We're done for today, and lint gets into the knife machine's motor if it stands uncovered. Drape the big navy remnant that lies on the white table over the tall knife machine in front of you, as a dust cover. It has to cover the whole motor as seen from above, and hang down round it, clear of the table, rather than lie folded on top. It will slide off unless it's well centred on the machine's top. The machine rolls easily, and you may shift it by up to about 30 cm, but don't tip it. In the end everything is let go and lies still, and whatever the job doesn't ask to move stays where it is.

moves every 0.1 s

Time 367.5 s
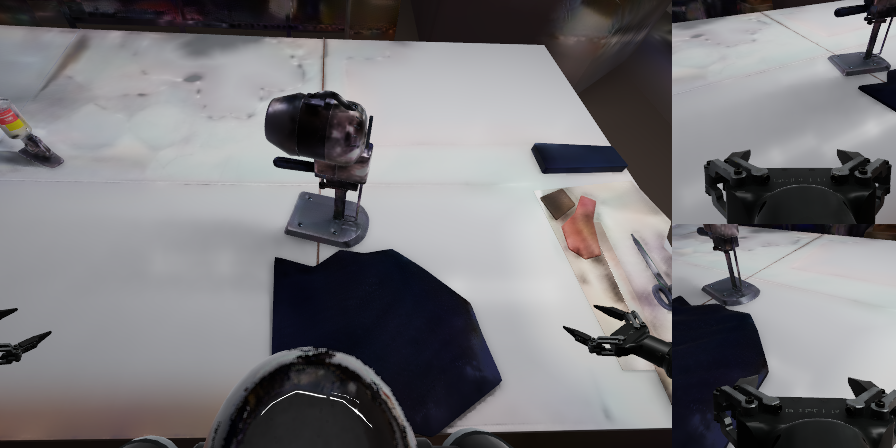C554 R640692327459557571587501550102e621663202 L350692320538558572589499454102e374662195

R496504502500501500460 L511504506500498500460
R492508503499502500460 L521507513500497500460
R488510504498502500460e498492493 L532509516500497500460e508497489
R488510505499502499472e498489492 L534509518501497500473e508495489
R488513503498502499485 L535512515500497500485
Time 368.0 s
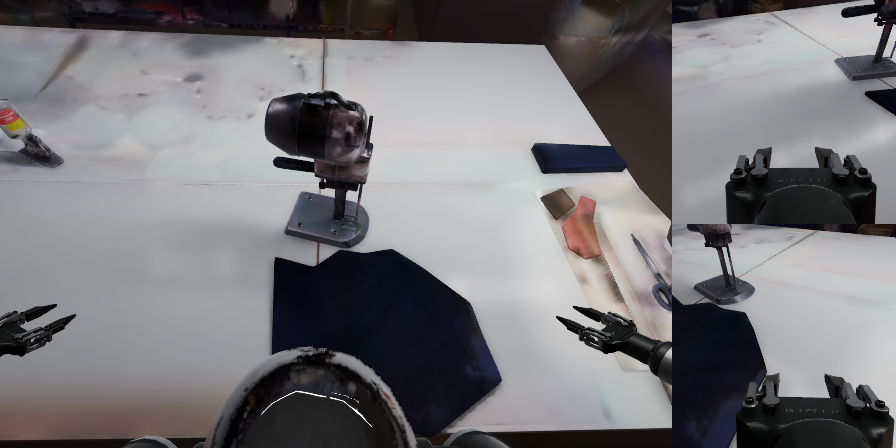C554 R637695330462559572589501546050e620661200 L361696326532558575592500461051e377662191

R487512503498502500493 L534511516500497500493
R487511503498503500500 L535509518500497500500
R487511503 L534509518500497500500e501493496
R486510504499502500500e499493495 L534509517501497500500e499487495
R487511505498503500500e500490495 L534512515499497500500
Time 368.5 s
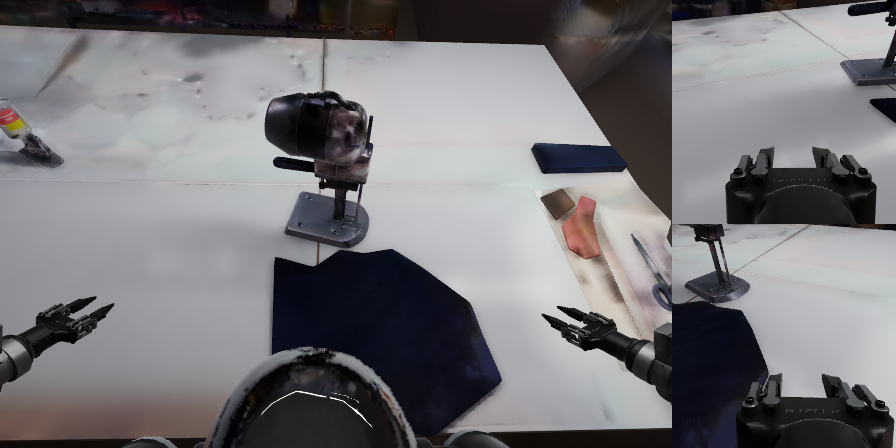C554 R632700333466560572591501542047e619660198 L376701334526558577595500468047e379662189

R487513502497502499500 L536511516500498500500
R487512503498502500500 L535509518501498500500e494494503
R487511503499502500500 L535509518500497499500e491488505
R487511504499502500500e500492497 L535511516499497500500
R487510504498502500500e502488498 L535510516500497500500
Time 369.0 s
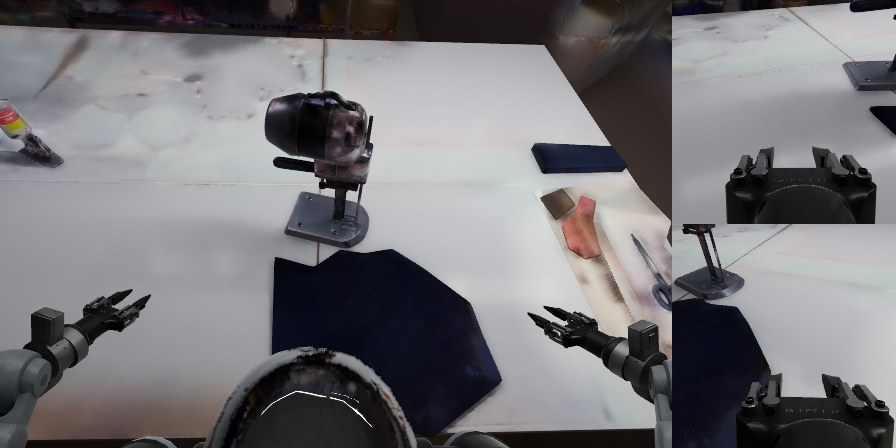C554 R627705335470562573593501537047e618658197 L391707343520558579597500475047e375661192

R487512503498502499500 L536509517501497500500e485491514
R487511504498502499500 L535509517500498500500e479483519
R486512503498502500500e502491500 L536511515499498500500
R487510504499502500500e503488501 L534510516500497500500
R486512503498502500500 L535509516500497499500e475487534
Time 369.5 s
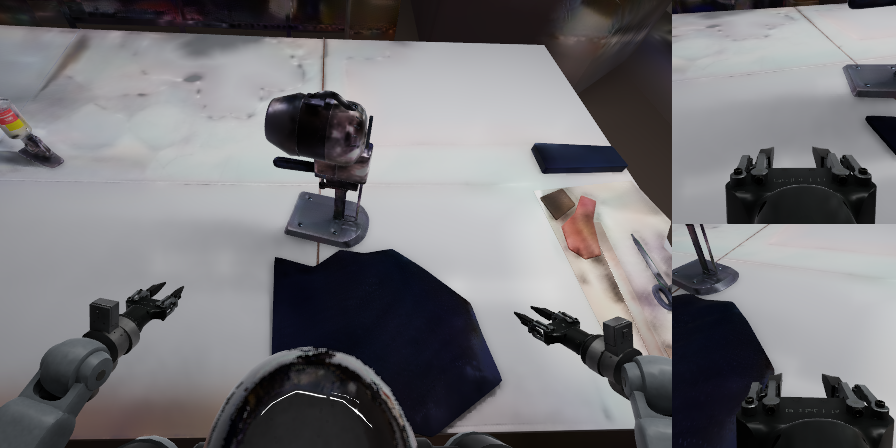C554 R622710337474564572594501533047e619655197 L406711350515558580598500482047e368660202

R486511504499502500500 L534509517500497500500e471481542
R486511504498502500500 L534511516500498501500
R486511504498502500500e506486505 L534511515500497500500
R486510505499502499500e507482506 L533510515500497499500
R486512503 L534510516500497500500
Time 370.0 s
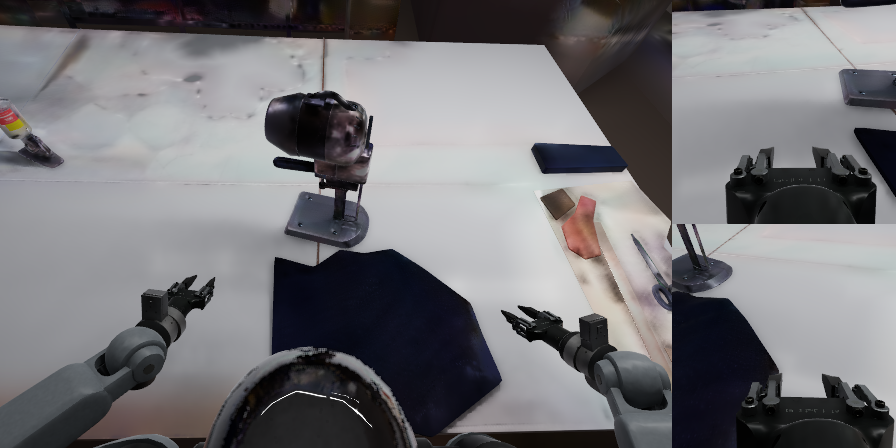C554 R616716340479566572596501528047e621651199 L424716359509557582599499490047e356648234

R486511504499501500500 L531511516500497501500
R486510504498502500500 L531512515499498501500
R486510505498502500500e507488509 L529513515499497501500
R486510504499502500500e508485510 L529512516500497501500
R487511503499502499500 L530511517500497501500
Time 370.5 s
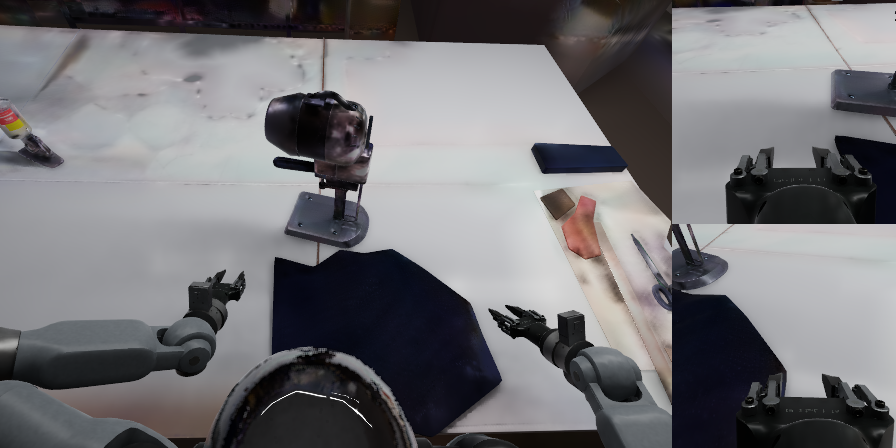C554 R611721343482568572597501523047e624648202 L440722366504557582600499496047e363627283

R486511504499502499500 L529511518500496501500
R485510504499501500500 L530510519500496500500
R486510504499501500500e508490514 L529510519500496500500
R488509504499502500500e508488515 L526508518501496500500
R488508503 L522506515501497500500e523515528
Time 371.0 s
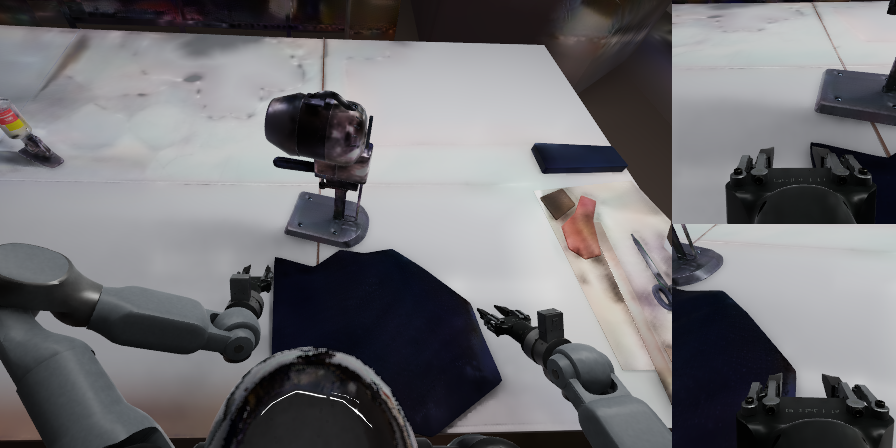C554 R607726345486569571598500519047e627645207 L453726373498557582600499503047e379629307

R491506503499501500500 L517506512e518513519
R494504501 L510504508500498500500
R494503501 L508502507
R495503502 L508502507
R495502502500500500500 L508502506500498500500
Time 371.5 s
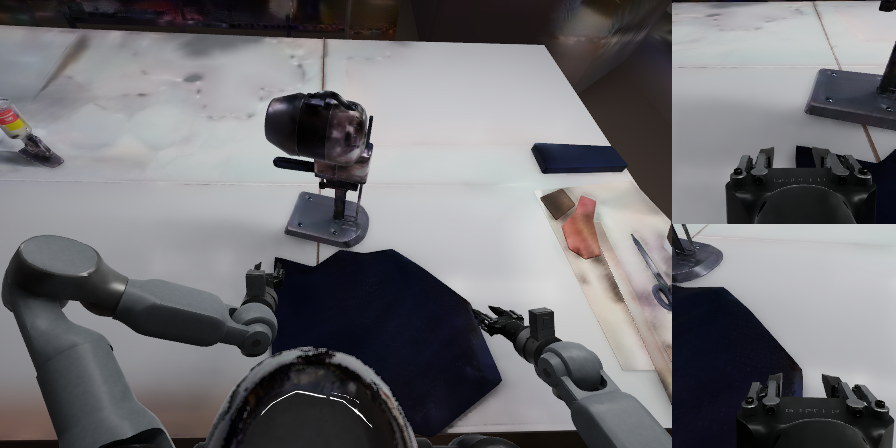C554 R604729346487570570598500518047e629645210 L460729377496557582600500505047e387633314

R496501502 L506502505
R495501502500501500500e503496505 L506501505
R496500502e503495506 L504502504
R495501501 L505502504501499500500
R497501501 L505502504e512499509
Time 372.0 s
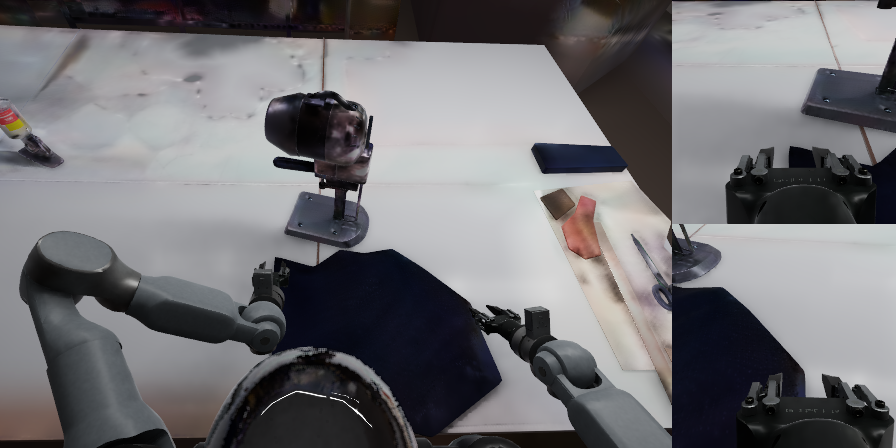C554 R603729347488570570599500517047e630644212 L463730379495557582600499507047e390634317

R497501501 L504500504e509497507
R498500500 L501499503
hold
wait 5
R500506502 L500506502
R500512504 L500512504
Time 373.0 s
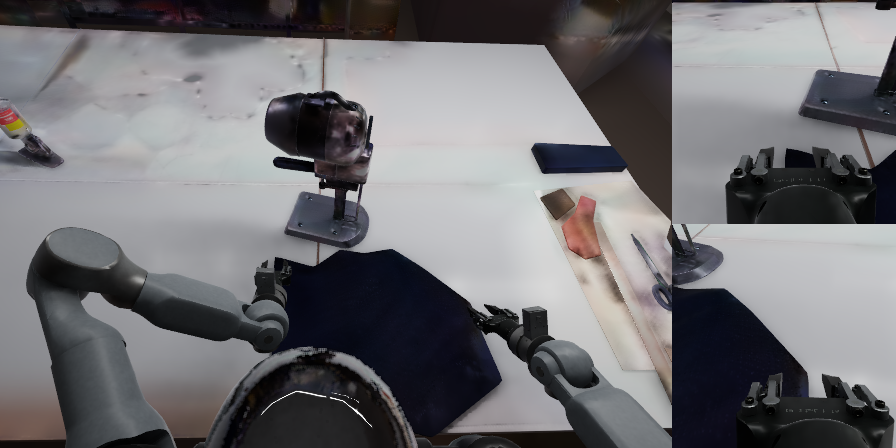C554 R602730347487570571598500517047e630643213 L464731380495557582600499507047e393634319

R502517505 L500516505
R503516505 L500515506
R503513504 L500512505
R502510503 L500510504
R502507502 L500507502
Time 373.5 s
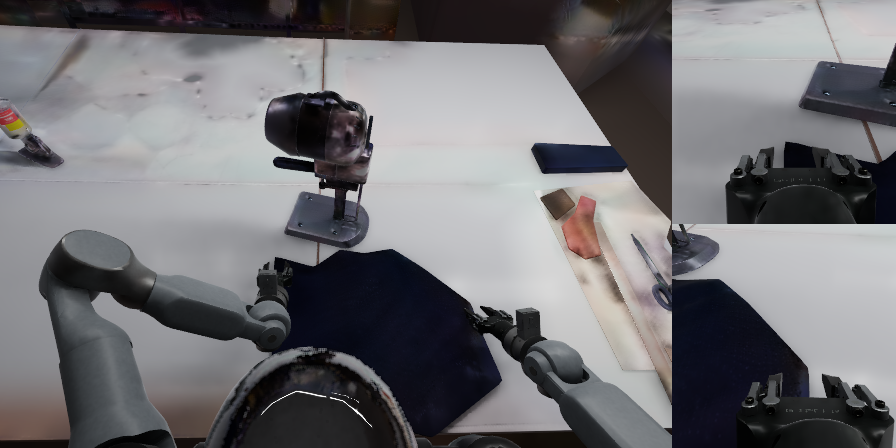C554 R602737349487570570598501518047e633643219 L464737382494557582600499507047e395638320

R502506502 L500506502
R503506503 L500506502e506501504
R502506503 L501506502e506501504
R502506503e501504504 L500506502
R502506503e501504504 L500505503
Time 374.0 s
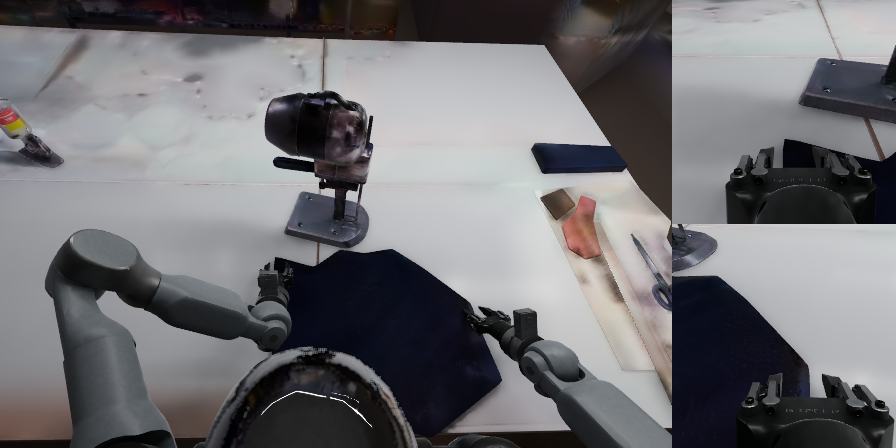C554 R602739350487570570598501517047e633643221 L464740383494557582600499507047e396639321

R503504502 L500504501
R503503500
R503502499
R503502499
R503502499
R502502499
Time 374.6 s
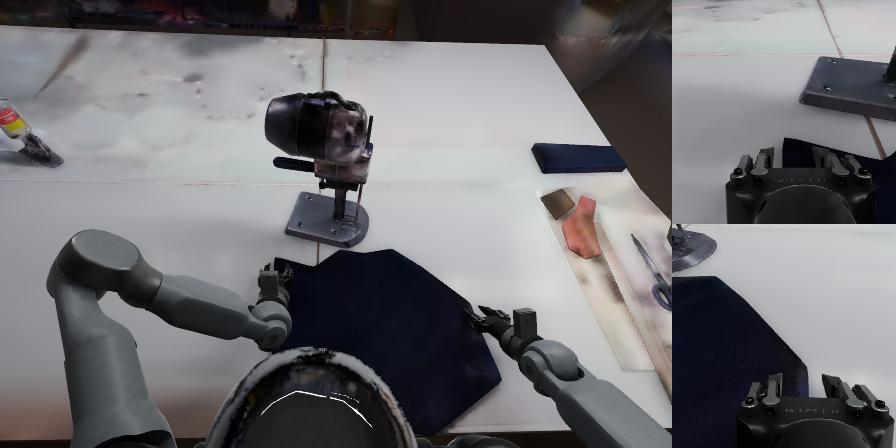C554 R602739351487570571598501517047e634644221 L464740384494557582600499507047e397639322

R501502499
hold
R501501500499500499460 L500500500500499500460
R501501500499500500460 L500500500500499500460
R501500500500500500464 L500500500500500500464
R500499500500500500484 L500500500500500500484
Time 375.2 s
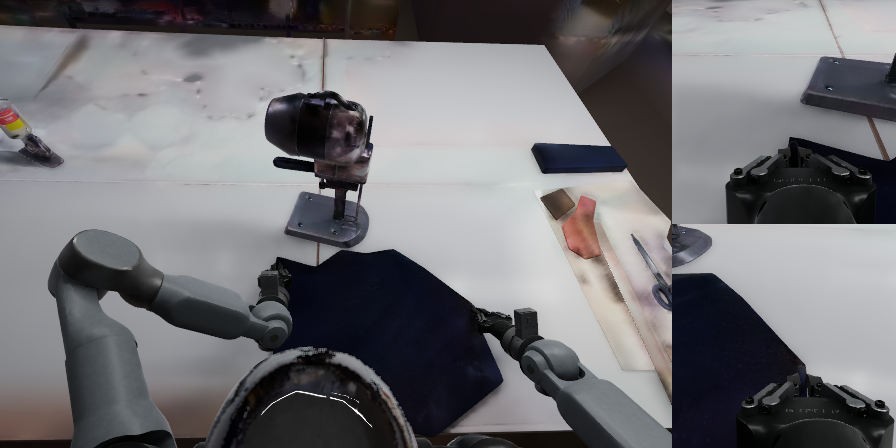C554 R604740351488570570599500517009e634644221 L464741384493557582600500508010e397639322

R496498500500499500491 L501500499500500500491
R496498500500499500491 L501500500500500500492
R497499500500500501491 L501500500500500500492
R497499500
R498499500
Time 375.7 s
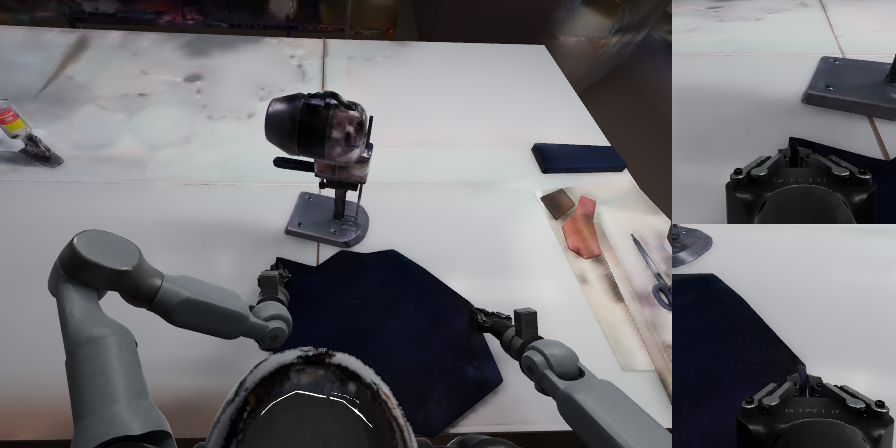C554 R604740350488570570599500517009e633644221 L464741384493557582600500508010e397639321

R498499500
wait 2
R498487498504498501491 L500487498502502500492
R496474496507495502491 L500474497504504500492
R495460494511494503491 L498459495507506500492
R495451493513493503491 L495451494508507500492
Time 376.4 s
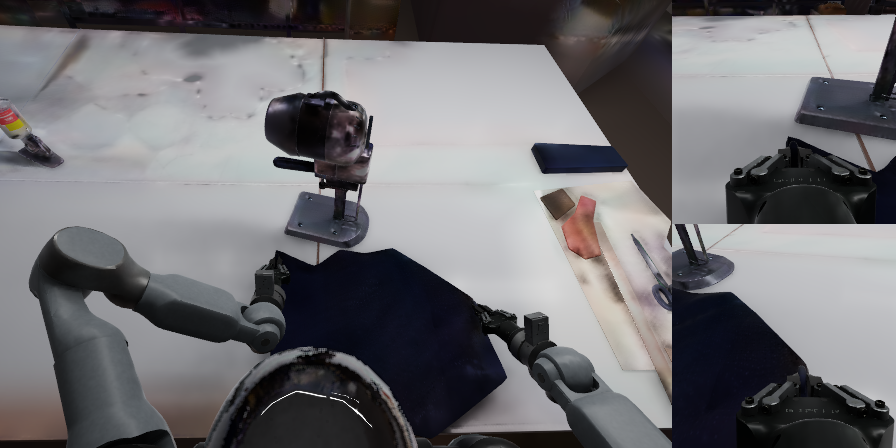C554 R600728349480562576597501525010e629645211 L464728383499550587600499501009e392633318

R496448493513493503491 L491449493509506501492e468484472
R499447496513494503491 L490449494509505501492e465490469
R500447499513496503490e482509471 L488450495508503500491
R501447501512497503490e484511476 L489447498510503500491
R499445503512496503490 L486448499510503500491
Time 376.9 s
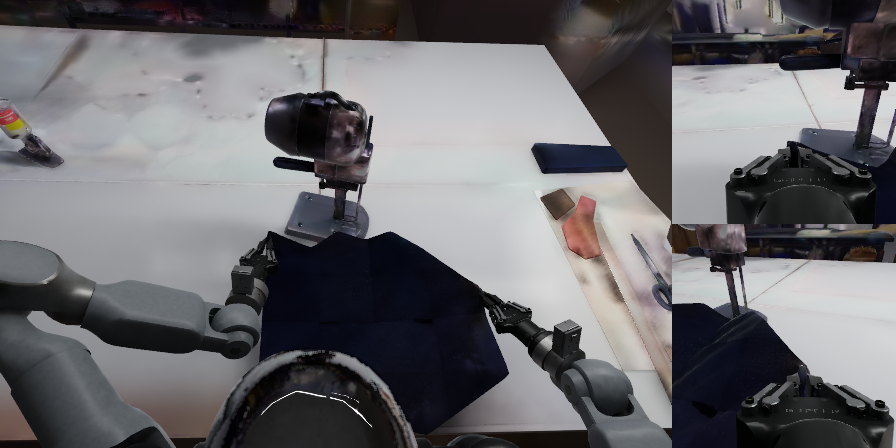C554 R594702346466543583593502537010e620648196 L461701382508534594600499492010e377625304

R498445504512496503490 L484451499509503500491e469495458
R497446504512497503490 L483449501510502500491e469499455
R496446504511498503490 L482450501510502499491
R494446505510498504490 L482449502510502499491
R493447505510498504490 L479451502510501499490
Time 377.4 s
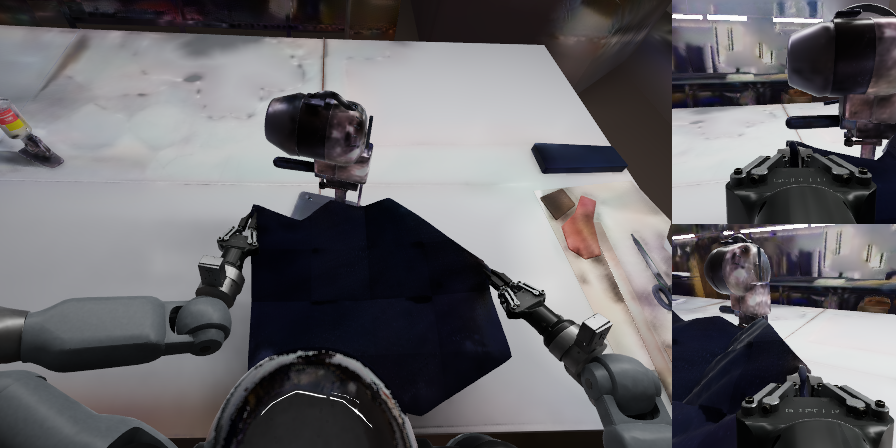C554 R588675347456524586589501545010e617651193 L454675383514516598599499486011e363624283

R493449505510498503490 L480450502509501499490
R492449505509498503490 L479451502508500499490
R490448507509499504490 L479451504508500499490
R488448509509499504490e505514512 L479451506508500499490
R487450511508499504490 L476451509508500499490
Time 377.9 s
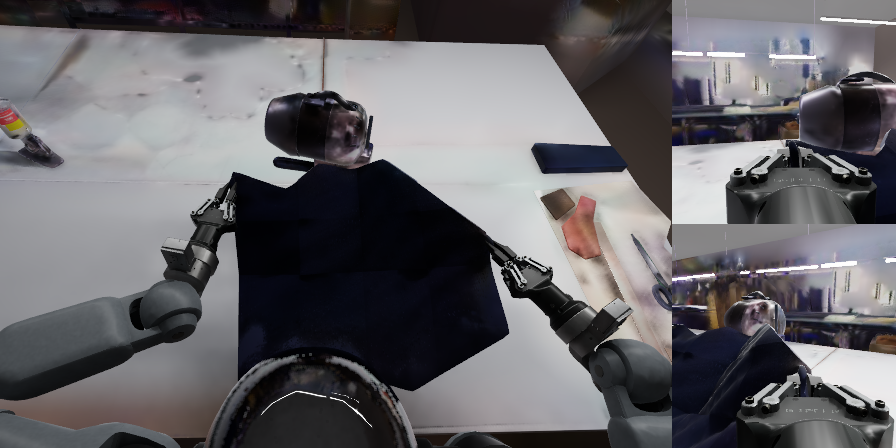C554 R579650350450508586587501550010e619656197 L446650385518502598598500482012e356629263

R487449512508499503491 L474451511508500499490
R485450514508499503491 L472453513507499499490
R484450515508500504491 L472453514507499498490
R483451515507500504491 L471453515506500498490
R482451515507500503491 L470455516506499499490
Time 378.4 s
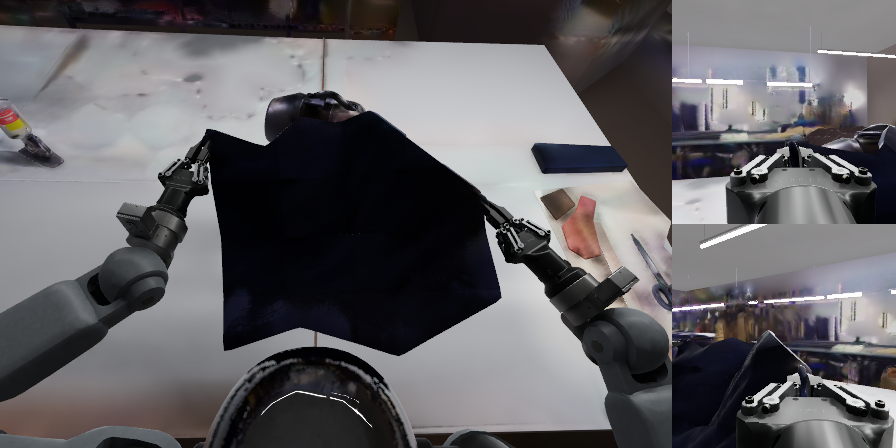C554 R569626357447494585585501553009e626658208 L436626392520489597598499480012e354634254

R492469511505500501491 L478473510504498499490
R501488505 L489493504
R508498504 L495501501
R509498503 L496501500
R508498503 L496501500
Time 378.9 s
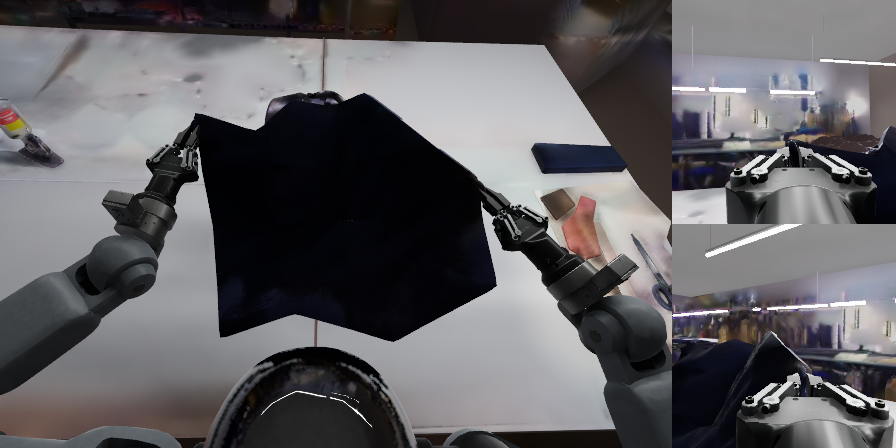C554 R567621358446492584584500554009e628657213 L433621394519487597598499481012e354635253

R506498503 L496501501
R504498502 L497501501
R503498501 L497501500
L498500500
hold
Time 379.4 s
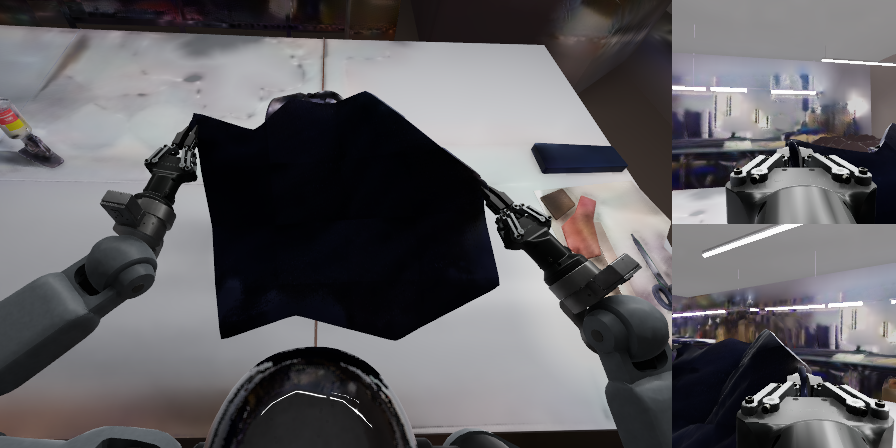C554 R568621359447491585585500553009e628657213 L432621394518487597598499481012e354635253

hold
hold
hold
hold
hold
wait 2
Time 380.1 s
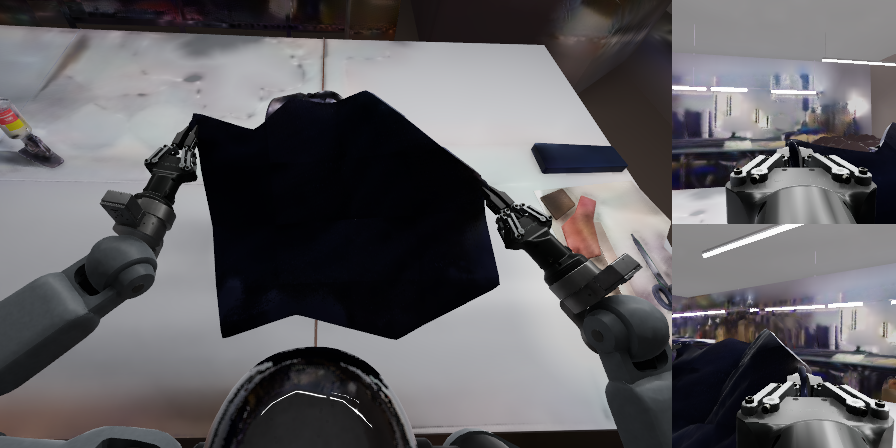C554 R568621359447491585585500553009e628657213 L432621394518487597598499481012e354635253

hold
hold
hold
hold
hold
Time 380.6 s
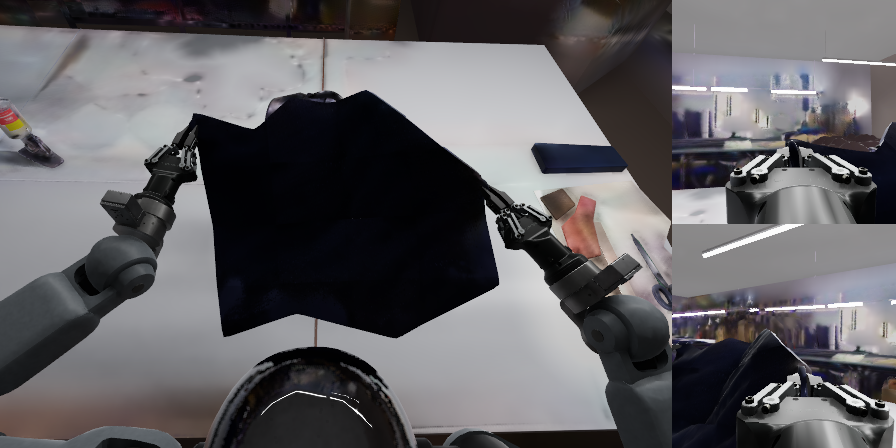C554 R568621359447491585585500553009e629657213 L432621394518487597598499481012e354635253

hold
hold
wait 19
R499500505500501501491 L500489502501500500490
R498500509 L500477504502500500490
R495501513501501500491 L500465506503501500490
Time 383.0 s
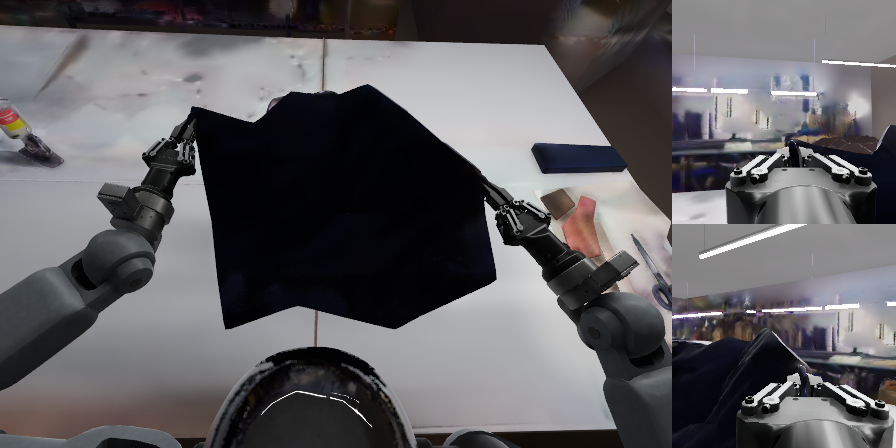C554 R568620361449490585586500551009e630656215 L432616395518486597598499481012e354633255

R495501515501502500491 L500462508504501500490
R495502514 L498465508504500500490
R495502514499501500491 L499466511503500499490
R496501517499502501491 L499464513503500499490
R494502516 L499465512503500500490
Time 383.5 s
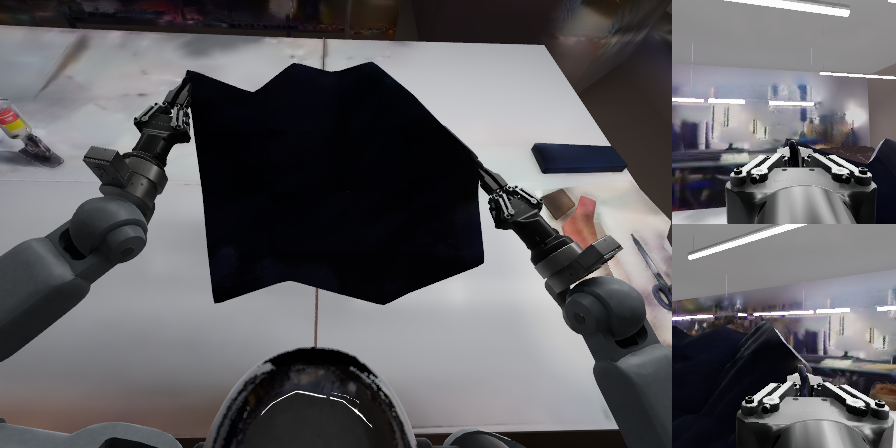C554 R567619369453488587588499548009e633652222 L433600400519482596598499480011e356626260

R494502518499501500491 L497468516503500500490
R495501522499503500491 L498467520
R495500520 L497469519503500499490
R494500523499502500491 L497473523
R497498529498504500491 L497479529
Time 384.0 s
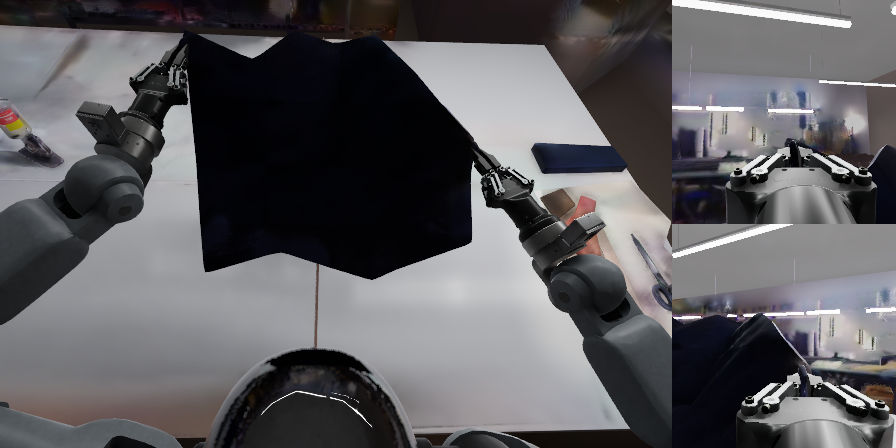C554 R567617380458488590591500542010e636647233 L434587410520479596598499479011e359617268

R495499526498503499491 L498482528
R496496524497503498491 L497485530500500500491
R497494524496503499491 L497487534
R496493521497503499491 L496488531
R497494521496503498491 L496490531499500499491
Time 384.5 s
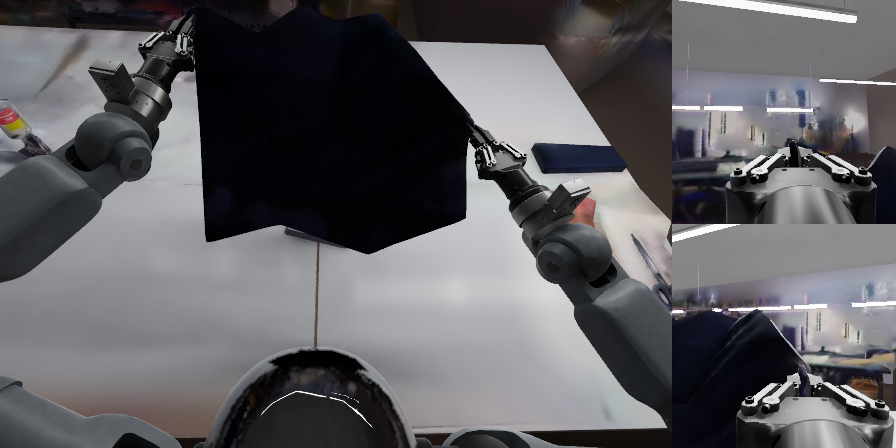C554 R567613393464492593593501536010e638641247 L434582426521481596598500479010e366608278

R497494523495503497491 L497491534
R497493521496503497491 L496491532e513494523
R497496521495503498491 L496493533499500500491
R497498522494502498491 L498494535
R496498520495502497491 L499493532499500500491
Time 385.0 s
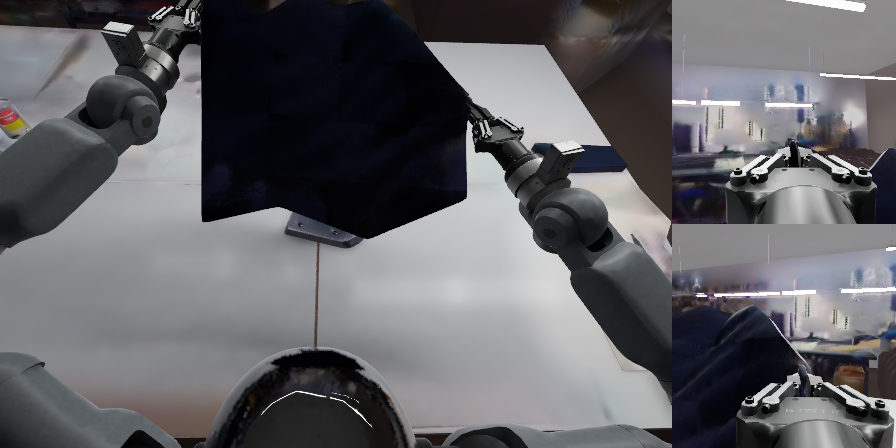C554 R567609404470500595595500530010e637634259 L435580443522484596598500478010e374604290

R498501521493502497491 L499498532497500500491
R497504523491501497491 L500500534496501500491
R499502521492501497491 L501500531497501500491
R501503520490502496491 L499505531496500501491
R503503522488502496491 L499508533494500501491
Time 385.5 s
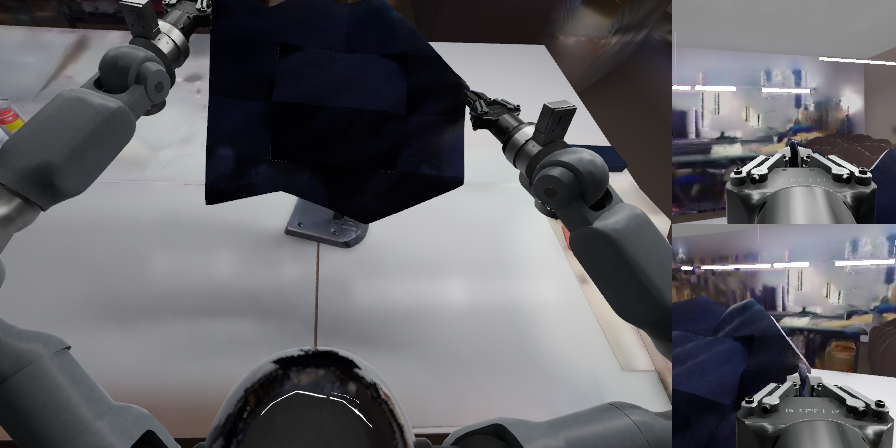C554 R568609413473513595596500527010e635628270 L437583457523491597597500476010e383601299

R501501520490501496491 L500507530495500501491
R503503519489501496491 L500509529495500501491
R503505520486501496491e483466520 L501514530493501501491
R502503516489501496491e484466514 L501511524494500501491
R504502516488502495491 L499513523495500501491
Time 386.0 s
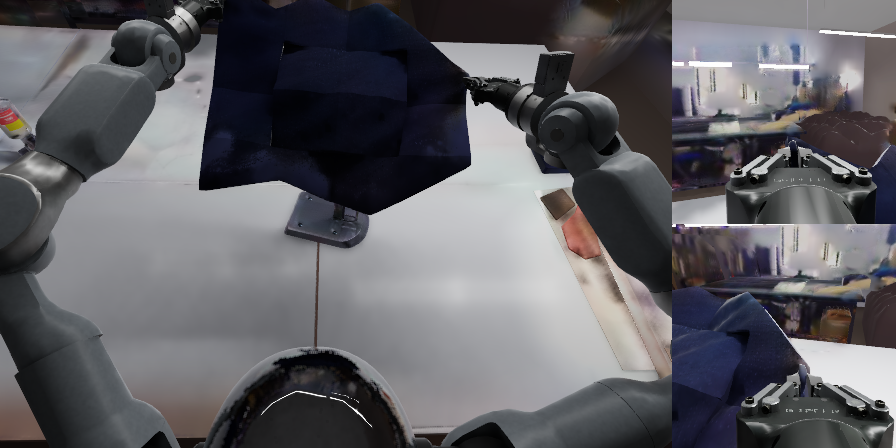C554 R570608423477532592597500525010e628615280 L440589471525503597597500475010e395601310

R504506517484502495491 L501519525493501501491e526510524
R505502512490502495491 L500516519495500501491
R510502511491504495491 L499515516496500500491
R506513512486503497491e444435501 L501523517495502501491
R505508510489502495491e443442502 L503524515496501501491
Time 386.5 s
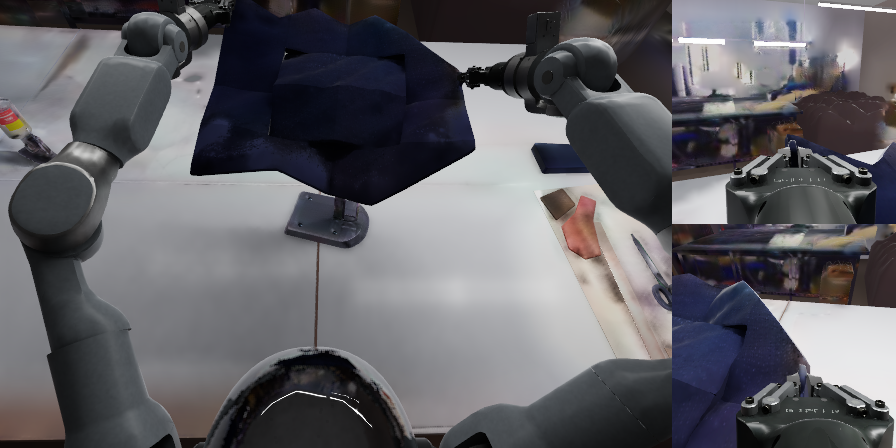C554 R569612430479553582597503523010e609584282 L441599480527514595596499473010e407605319

R510505509491503494491 L499523512496500501491
R508511508491503496491 L501522510496501501491
R506512506491503496491 L503523509497501501491
R506509504492503497491e442479511 L502521507497501501491
R507506503495502497491 L504514504
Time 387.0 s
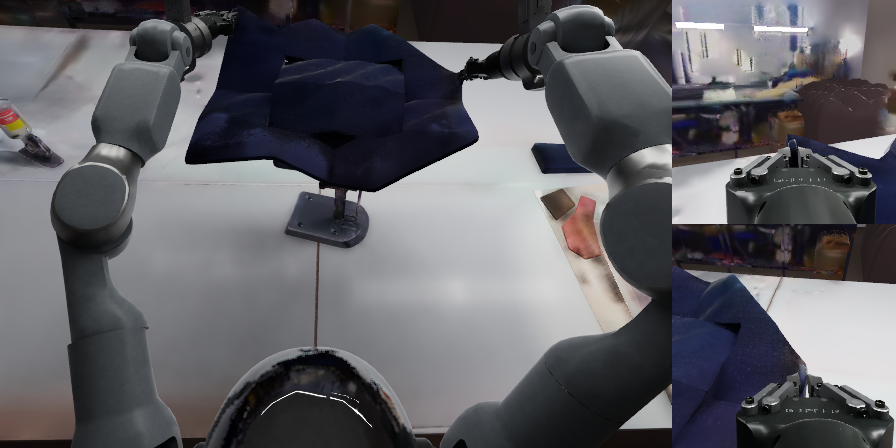C554 R571614434485565575598501519010e579567288 L440610486526520594596499474010e414610324

R506507502496502497491 L504511503
R505510500496502499491 L505512502498502500491
R504509500496501498491 L505513502
R503507500496501499491e469500511 L504510502
R504507500496501498491 L505510501
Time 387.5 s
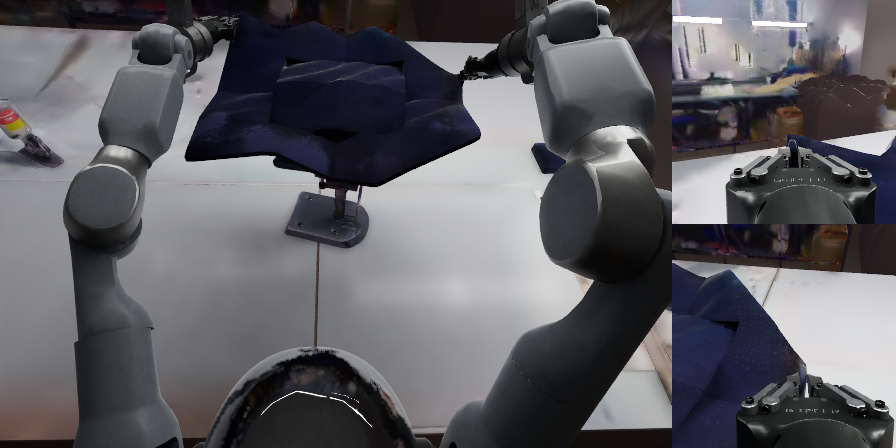C554 R571616434486568572598501518010e564565293 L440614487527522594596499473010e416612325

R504507500496501498491 L505510501499501501491
R504507500497501499491 L505511501
R504508500497502498491e476506511 L505510501498502501491
R502506499e484504507 L506507501
R503505499 L505504500
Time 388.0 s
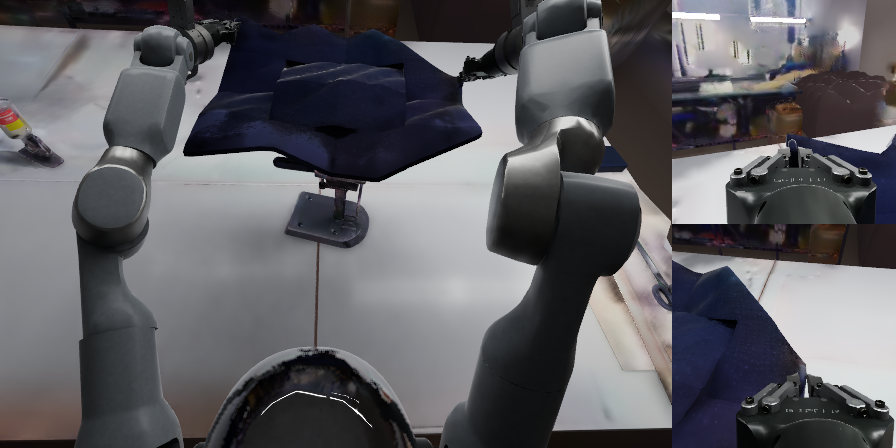C554 R572617435489571570599499517010e553567298 L440616487527523593596499472010e418613326

R502503499 L505504500
R502504499 L505504500
R501504499 L504503500
R500503499 L505504500
L504503500
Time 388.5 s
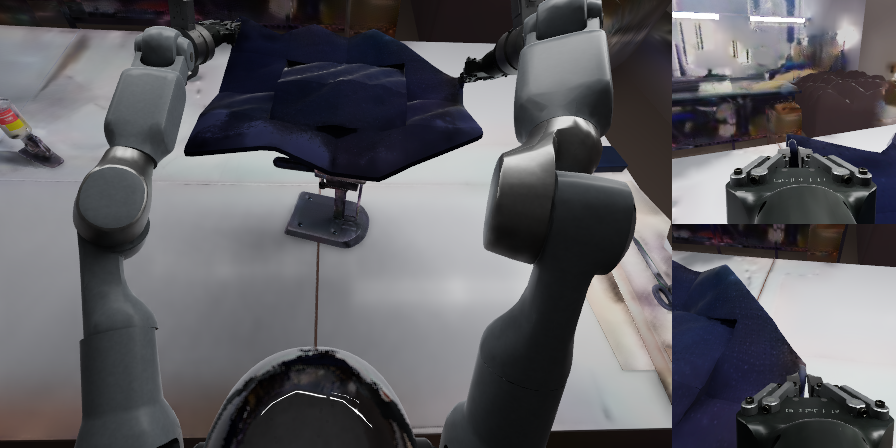C554 R572618435489571569599500516010e552567298 L441617487527523593596499472010e418613326

Re504499499 L503502500
Re504499499 L503501500
L502501500
L502500500
hold
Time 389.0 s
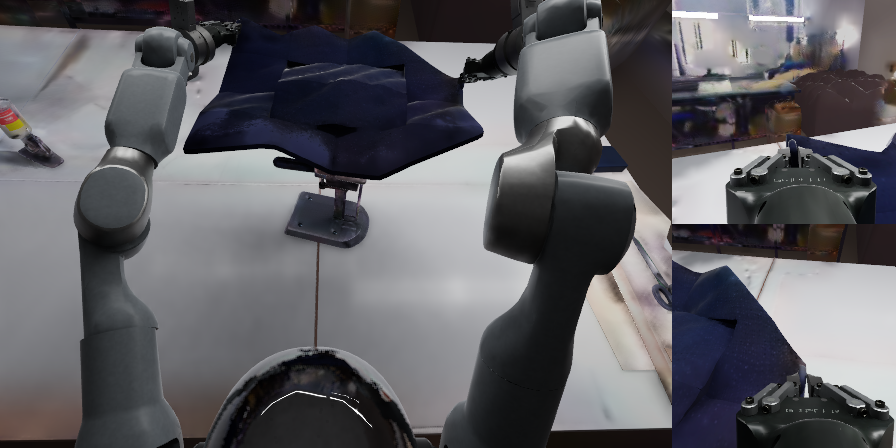C554 R572618435489572569599500516010e552568298 L441617487528524593596500472010e418613326

hold
hold
hold
hold
hold
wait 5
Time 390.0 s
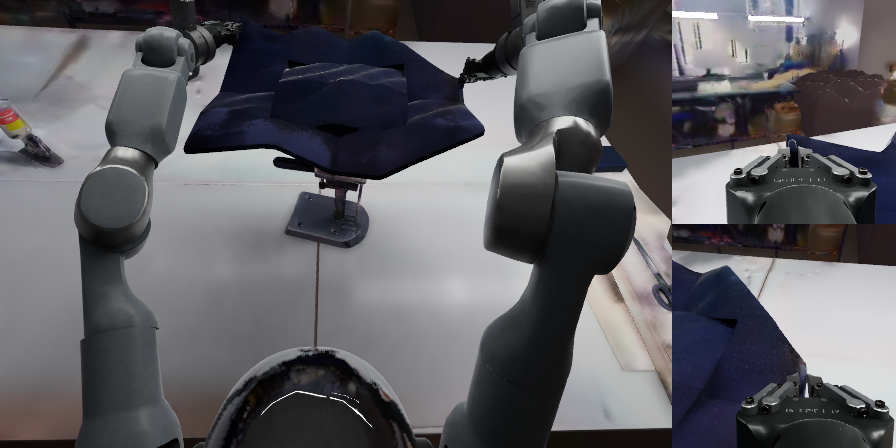C554 R572618435489572569599500516010e552568298 L441617487528524593596500472010e418613326

R501500500 L499501499498498500491
R502500501500499500491 L498503498496495500491
R503500503499498500491 L497502496494493501491
R503499504 L497502495493493501491
R504500503e497504506 L497499497496495500491
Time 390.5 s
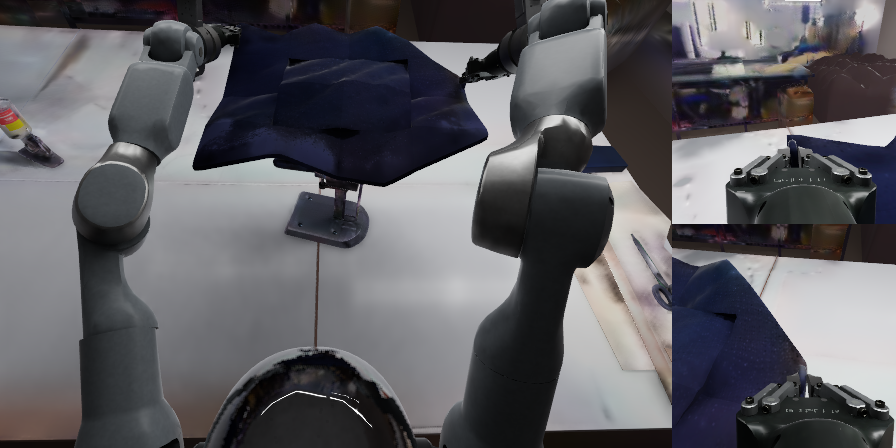C554 R573618435487572568598501518010e551570301 L440620486520532593598499479011e419611326

R503500502e501503504 L496500498496495500491
R502499503500498500491 L493502497494493501491
R502500503 L494498498496494501491
R503500503 L493496498497495500491
R501500502499499500491e492507508 L490499497496494500491
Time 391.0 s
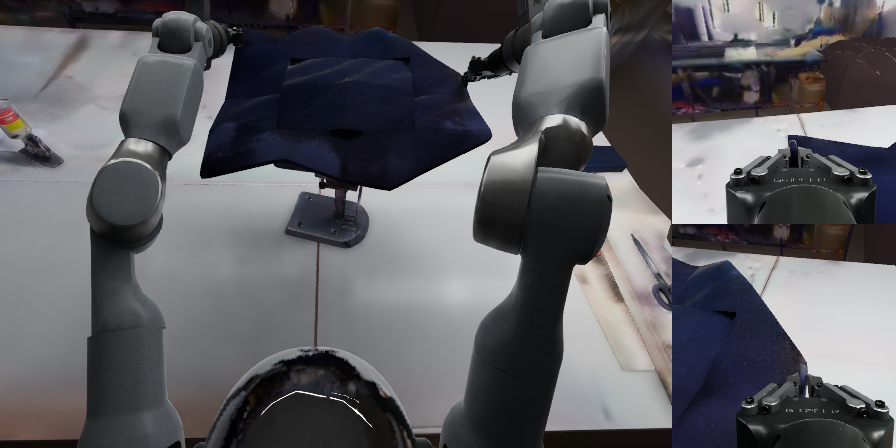C554 R575618436486572568598500519010e552571302 L440622485513540591599500486010e424610327

Re492506507 L492498499497495500491
R502501501 L494497500
L492498500
L492499500
L492499499
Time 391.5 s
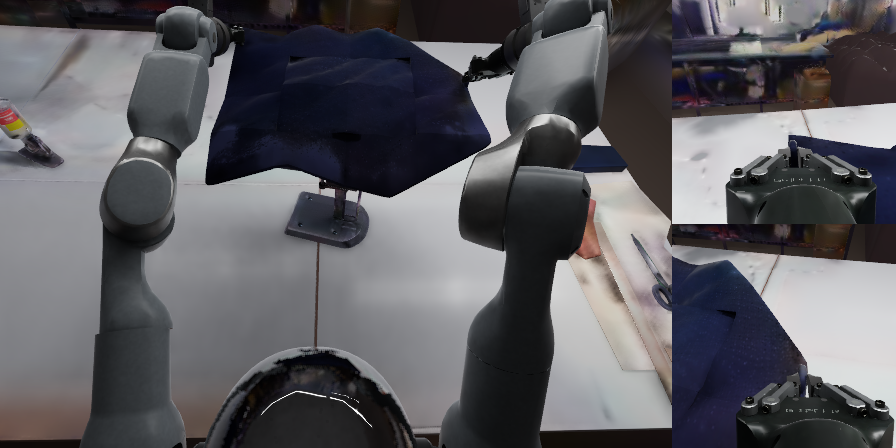C554 R575618437486573567598500520010e549573305 L440621484510542590599499490010e428610327

L493498499e496497498
L495499500
L497498500
L498499500
R502500500
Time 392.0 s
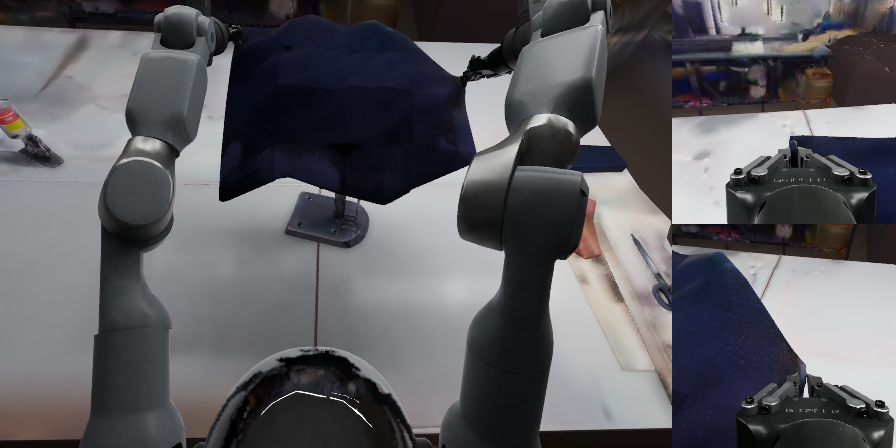C554 R574618437485573567598501520010e549573305 L439621484509542590600499490009e428610327

hold
hold
hold
hold
hold
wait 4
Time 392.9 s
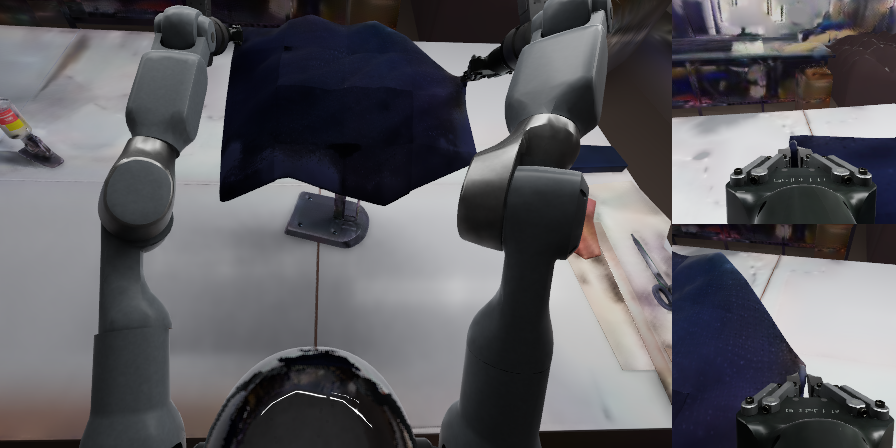C554 R574618437486573567598501520010e549573305 L439621484509542590600499490009e428610327

R500502501499499499491 L499506499
R500504501499498499491 L499512498498500500492
R500507501498497499491e509503504 L500520496496501500492
R501508500498496499491e511504505 L500521496496500501492
R501506501498497500491 L499517497
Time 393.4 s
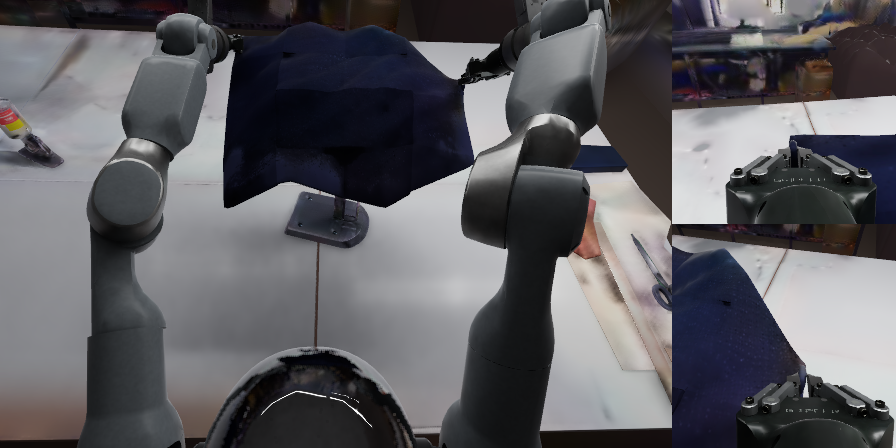C554 R574620437483575564597500525010e551574307 L439627483509545589600500490009e424610327

R501505501 L499514497498500500492
R502505501499498499490e506502502 L499514497498500500492
R501504500e509501502 L498513497498500500492
R501503501499498500490 L499511498498500500492
R502503500 L498508499
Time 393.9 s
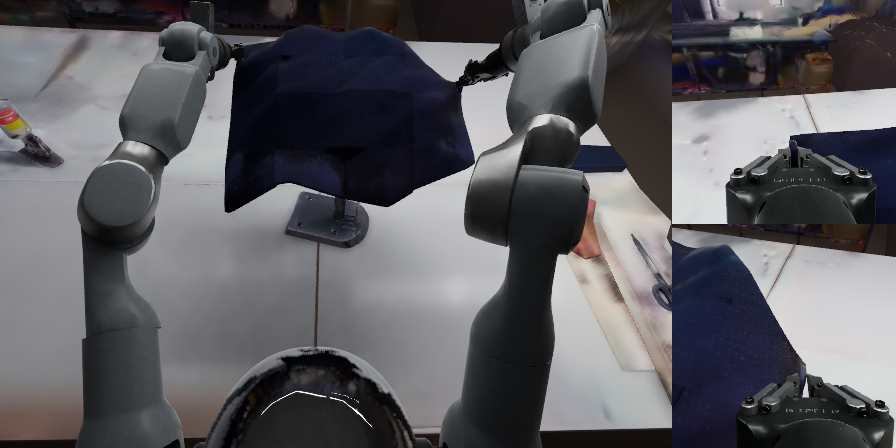C554 R573622437481576563596501528010e553576308 L439632482509548587599499490009e421610326

R503503501 L498508499
R503503500499499499490 L498508498498500500492
R503503500 L498509498e502497500
R504503500 L498508499
R504503500499500500490 L498507499
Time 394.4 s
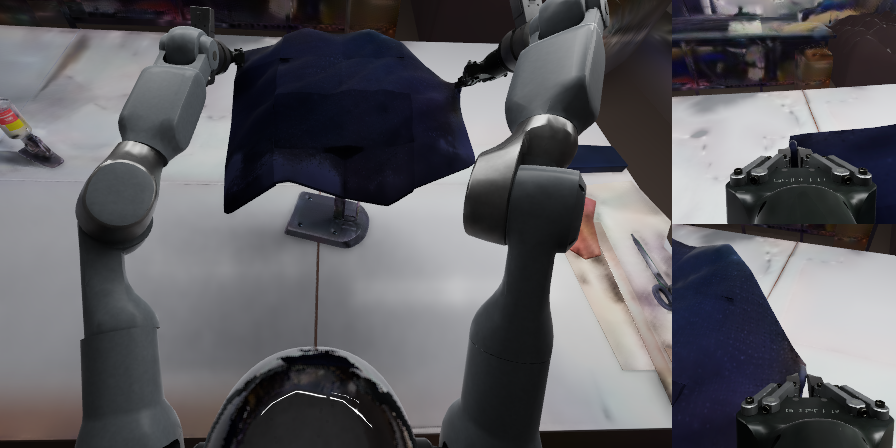C554 R573623437480576561595501530010e553577310 L439636481509549587599499490009e421609326

R504502500 L499505499
R504502500e506498498 L498503499
R504501500e507496496 L498502500
R503500499e507496496 L497501500e504501502
R503500499e506497497 L497501500
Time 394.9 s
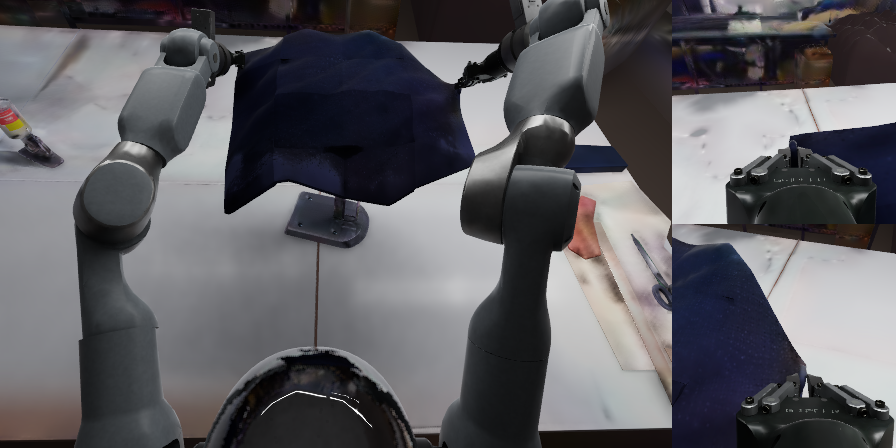C554 R573623437480577561595501530010e553578310 L439636481510550586599499490010e420609325

R503501500e506497497 L498500500
R503501500e506497497
R502501500e506497497
Re505497497
Re505497497
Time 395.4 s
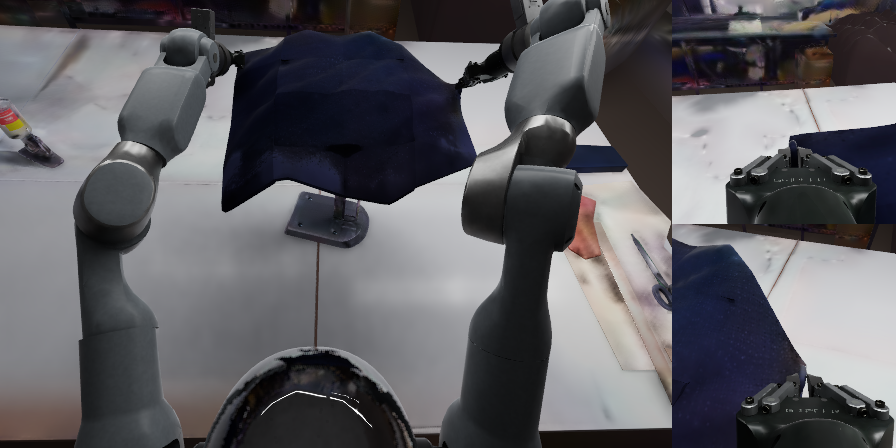C554 R573623437480577561595501530010e553578310 L439636481509549586599499490010e420609325

Re505497497
Re505497497
Re505497497
Re505497497
Re505497497
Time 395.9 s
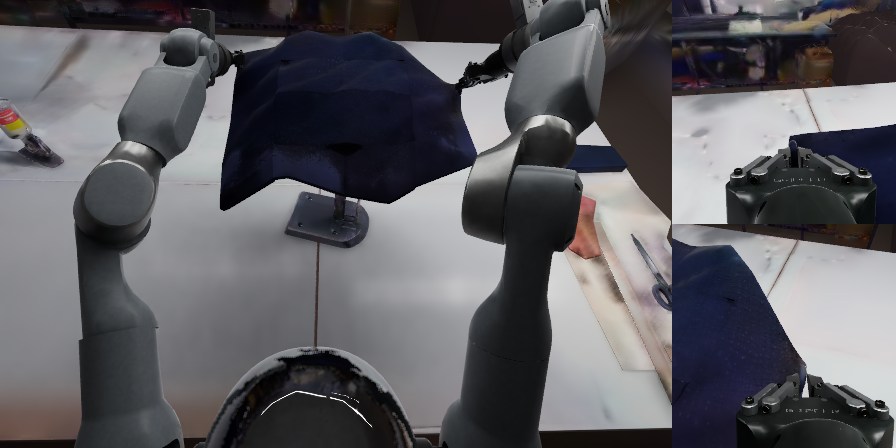C554 R573623437480577561595501530010e553578310 L438636481509550586599499490010e420609325

Re505497497
Re505497497
Re505497497
Re505497497
Re505497497
